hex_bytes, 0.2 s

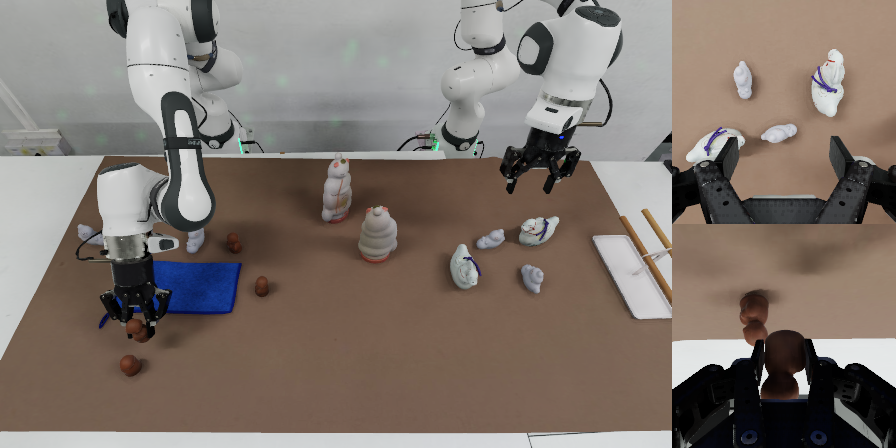R -398 784 293, 2 75 -66, 100 -1 1, 38. L 428 614 550, 0 97 -25, -100 0 -1, 79. Camera 875, 1 80 60, 100 -2 0

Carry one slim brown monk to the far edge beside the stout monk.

7E48D192D800800800FFF8008008008008008001AE
